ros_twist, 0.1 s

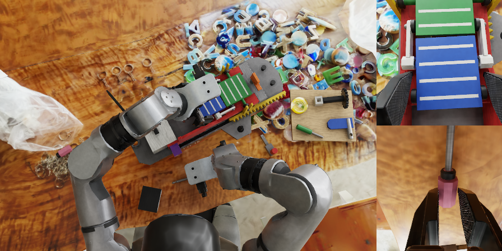R 204 -85 19, 3 -5 -100, 95 32 1, 17. L 339 -33 113, 27 -52 -81, -89 -45 -1, 69. Camera 117 -2 846, 23 1 -97, 4 -100 0

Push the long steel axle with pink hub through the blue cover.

right_twist: {linear: {x: 0.005, y: -0.007, z: 0.053}, angular: {x: 0.01, y: 0.01, z: -0.04}}
right_gripper: {position: 0.000}
left_twist: {linear: {x: -0.006, y: 0.012, z: 0.029}, angular: {x: 0.00, y: 0.00, z: 0.00}}
left_gripper: {position: 0.069}
